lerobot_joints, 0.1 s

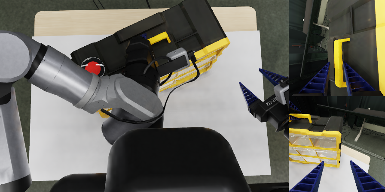R joints 50 -79 -9 -134 -28 -7 -63, 306 -273 315, 77 49 -41, 54 -84 0, 62. L joints -106 36 -100 -128 34 86 33, 403 -9 338, 76 -17 -63, -65 -29 -70, 33. Camera 121 6 1208, 16 0 -99, -3 -100 0
{"right_j1.pos": 50.1, "right_j2.pos": -78.5, "right_j3.pos": -9.3, "right_j4.pos": -134.3, "right_j5.pos": -27.7, "right_j6.pos": -6.7, "right_j7.pos": -63.4, "right_grip.pos": 60, "left_j1.pos": -105.9, "left_j2.pos": 35.5, "left_j3.pos": -99.9, "left_j4.pos": -128.4, "left_j5.pos": 33.5, "left_j6.pos": 86.0, "left_j7.pos": 33.1, "left_grip.pos": 32}

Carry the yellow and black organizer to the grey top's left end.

{"right_j1.pos": 50.1, "right_j2.pos": -78.5, "right_j3.pos": -9.3, "right_j4.pos": -134.3, "right_j5.pos": -27.7, "right_j6.pos": -6.7, "right_j7.pos": -63.4, "right_grip.pos": 60, "left_j1.pos": -105.1, "left_j2.pos": 35.4, "left_j3.pos": -99.7, "left_j4.pos": -128.2, "left_j5.pos": 33.0, "left_j6.pos": 86.1, "left_j7.pos": 33.7, "left_grip.pos": 31}
